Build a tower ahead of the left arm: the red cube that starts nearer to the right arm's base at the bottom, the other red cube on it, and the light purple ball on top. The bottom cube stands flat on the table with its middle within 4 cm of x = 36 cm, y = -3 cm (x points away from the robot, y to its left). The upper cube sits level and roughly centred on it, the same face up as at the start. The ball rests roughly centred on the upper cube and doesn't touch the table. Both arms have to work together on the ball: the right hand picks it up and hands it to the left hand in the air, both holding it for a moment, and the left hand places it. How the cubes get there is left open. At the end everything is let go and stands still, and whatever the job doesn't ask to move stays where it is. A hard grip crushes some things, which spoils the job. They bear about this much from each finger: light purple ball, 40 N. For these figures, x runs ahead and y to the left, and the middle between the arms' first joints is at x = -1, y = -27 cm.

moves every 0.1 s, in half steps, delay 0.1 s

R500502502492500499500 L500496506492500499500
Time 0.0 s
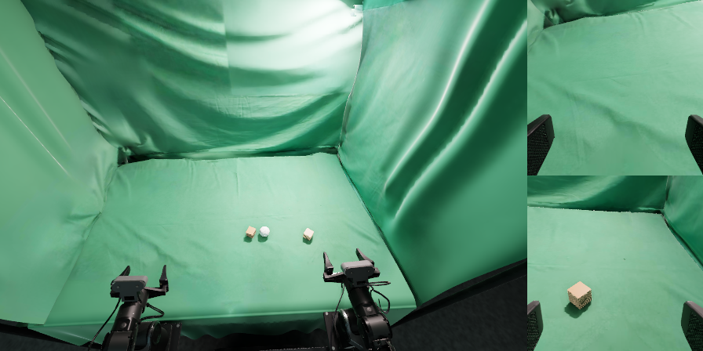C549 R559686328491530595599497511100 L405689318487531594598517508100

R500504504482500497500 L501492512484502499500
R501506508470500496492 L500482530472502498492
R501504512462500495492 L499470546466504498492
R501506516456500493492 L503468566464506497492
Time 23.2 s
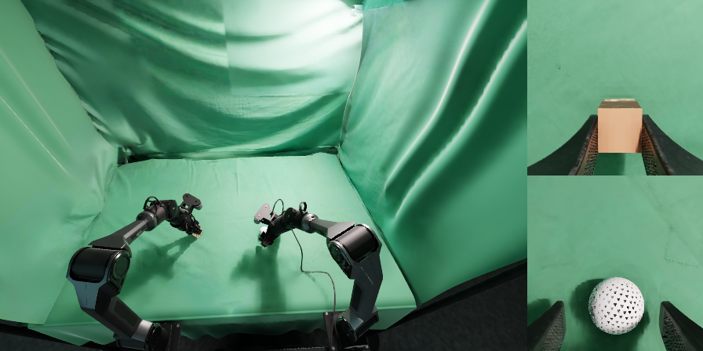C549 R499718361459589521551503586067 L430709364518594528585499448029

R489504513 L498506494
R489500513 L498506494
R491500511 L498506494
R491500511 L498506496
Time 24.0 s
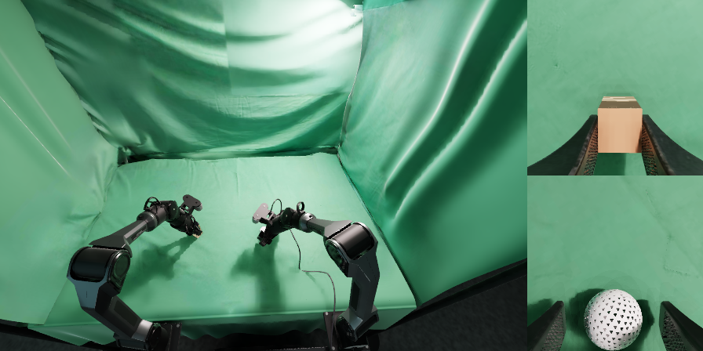C549 R497719363459588523551501586067 L430710363518595527585499448029

hold
hold
hold
R500500500500500500495 L502500500500500500527
R500500500500500500495 L502500498500500500527
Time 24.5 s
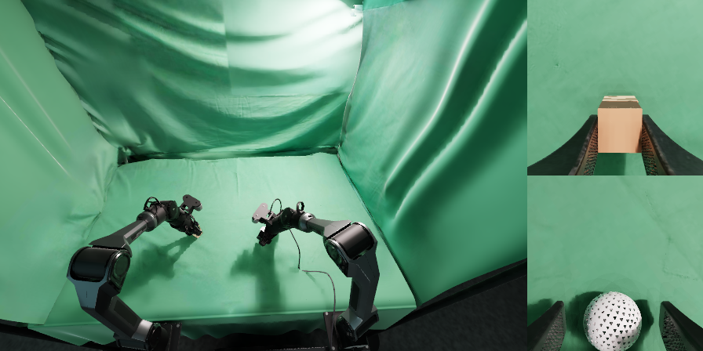C549 R497719363459588523551501586064 L430710363518595527585499448040

R500500500500500500492 L502500500500500500516
R500500500500500500492
R500500500500500500492
R500500500500500500492
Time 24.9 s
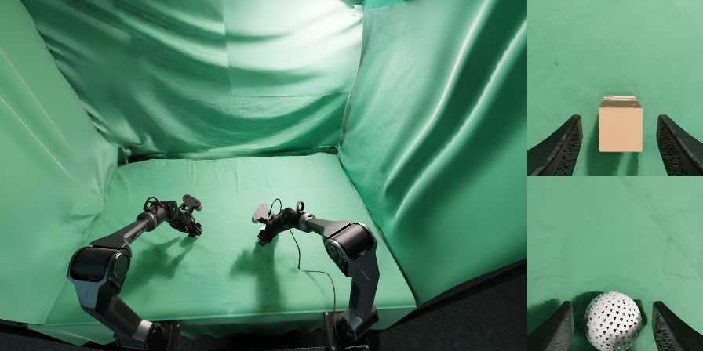C549 R497719363459588523551501586055 L430710363518595526585499448056

R500500500500500500492
R500500500500500500492
R500500500500500500492
R500500500500500500492
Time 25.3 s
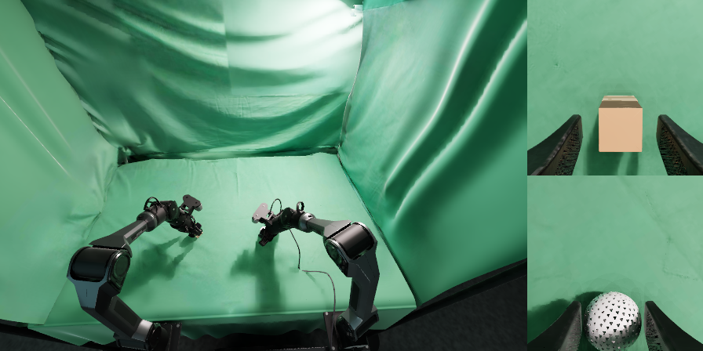C549 R497719363459588523551501586043 L430710363518595526585499448056

R500500500500500500492
R500500500500500500492
R500500500500500500495
R500500500500500500495
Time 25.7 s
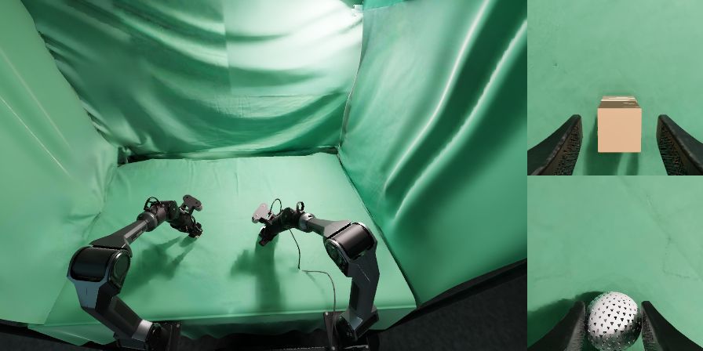C549 R497719363459588523551501586039 L430710363518595526585499448056

R500478498498500500506 L498488498
R498454498498500502500 L496476496
R489426487487500511500 L495456490502502500500
R480406476480496521500 L491436483506502498500
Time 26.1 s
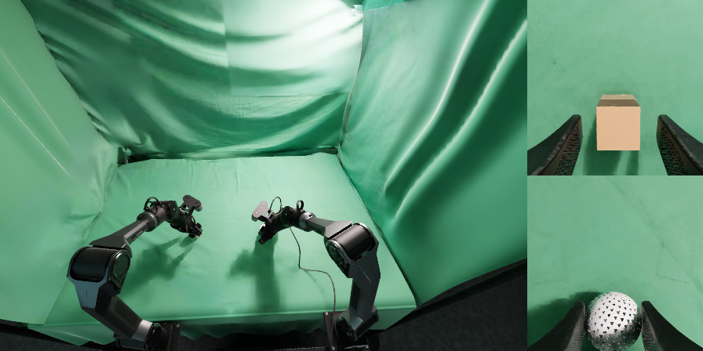C549 R496715364459588524551501586039 L430710363518595526585498447056

R465406463474496526500 L494418473518510495500
R455412455470496530500 L497410464529514492500
R442422444468498532500 L508418446535518488500
R436430437468498532500 L517428437537520487500
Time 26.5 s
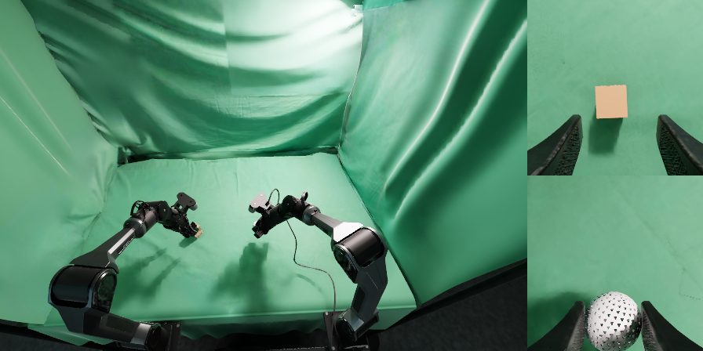C549 R490702359447584512548518586039 L430697358522591534582501442056

R434436437470498532500 L523438437535520486500
R432440437472496530500 L524442442535518486500
R447450450478496525500 L519456457527512490500
R449450452478498523500 L519456457527512490507
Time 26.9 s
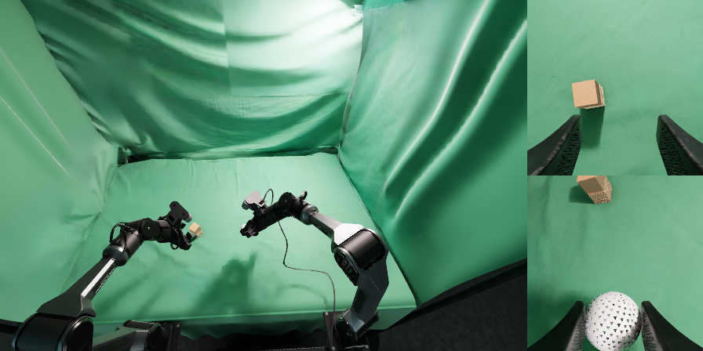C549 R478692350433574499543541580039 L434687347534581548574508433056

R446448448478498525500 L524454452529514490507
R453452455480498523500 L521460455525512490500
R449450452480496525500 L521458453527514490500
R446446448478496527500 L524454450529514488500
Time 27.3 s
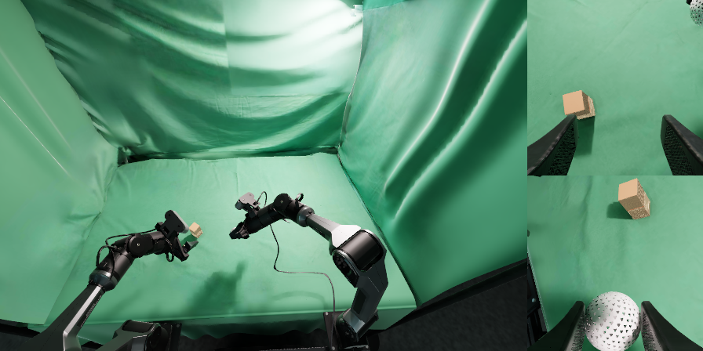C549 R471688345426567493539552576039 L437681340541573555570514430062

R453450455480496523500 L521460455525512490500
R451452452478494523500 L521460453525512490505
R453452453478494523500 L521460453525512490505
R453456455478494521500 L521462453523514492500
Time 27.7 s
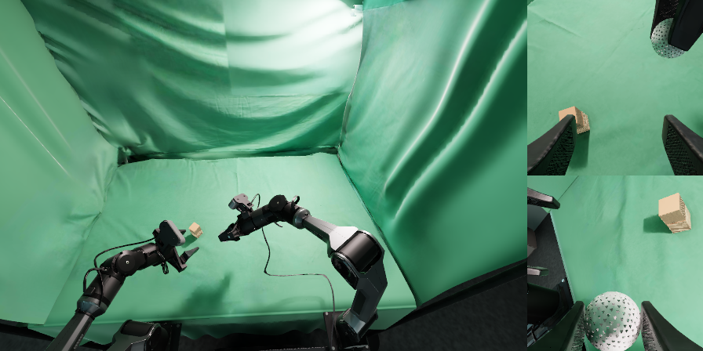C549 R463681339419556486532563571039 L440674333549562562566521428065

R470472466485496515500 L516476469515510493500
R478478472489496509500 L514480471510508495500
R482482477491496507500 L514480469508506495500
R482482477491496507500 L512480469508506495500
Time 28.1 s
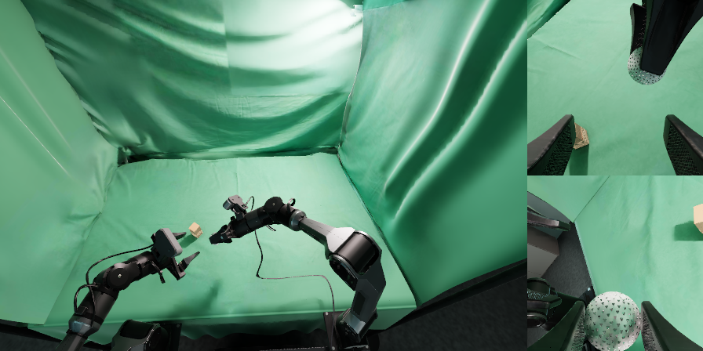C549 R457676334415549482527570567039 L443670328554554565562526426066

R483484479494498506500 L510484473506504496500
R487486483494498506500 L506490476504504498500
R489486485494498506500 L506490478504502498500
R489486489496498504500 L503492482504502498500
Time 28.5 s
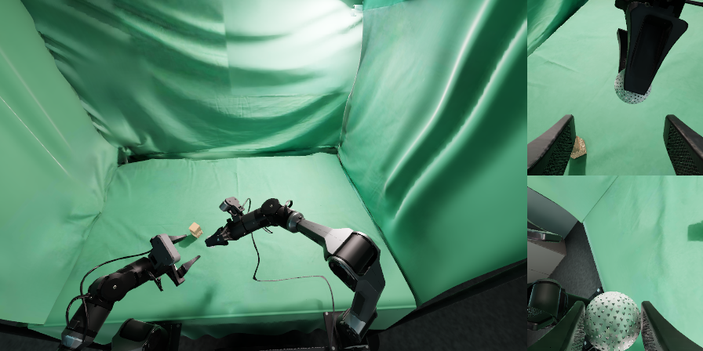C549 R455675332414547480524572565039 L445666324557549566561529426066

R489486489496498504500 L503492482504502498500
R489488487496498504500 L501490486506500498500
R493492491 L501494490
R496494494 L498496496
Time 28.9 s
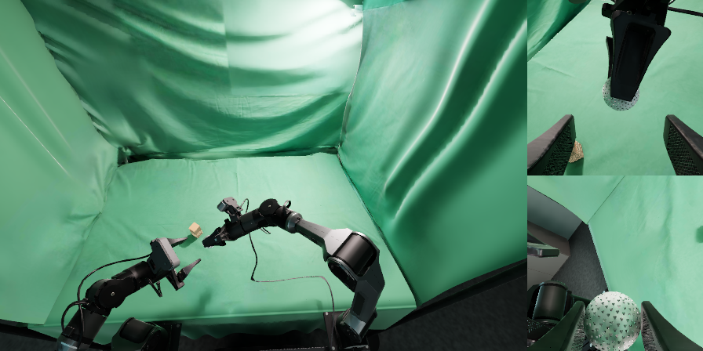C549 R453673331413546479523573565039 L446665322559547565559530425066

R498494496 L496498500
R498494496 L496498500
R498494498 L496498500
R498494498 L496498500
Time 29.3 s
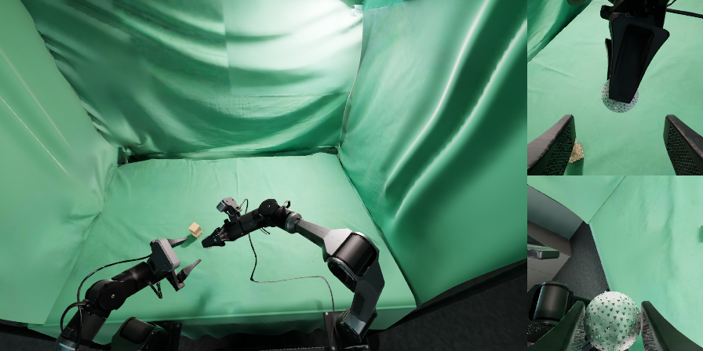C549 R453673330413545479523573564039 L446665322559547566559530425066

R500496498 L496498500
hold
hold
hold
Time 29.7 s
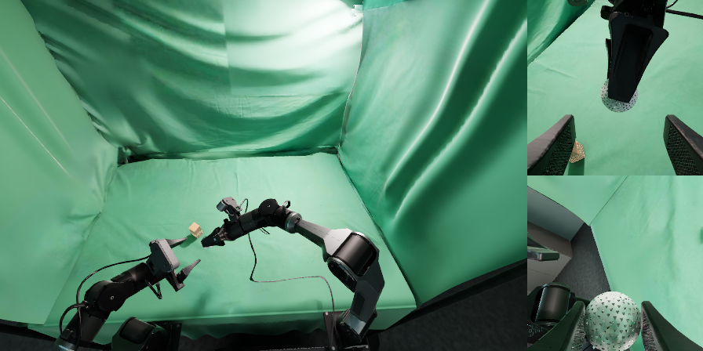C549 R453673330413545479523574564039 L446664321559546566560531426066

hold
hold
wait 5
L513512513
L524522526
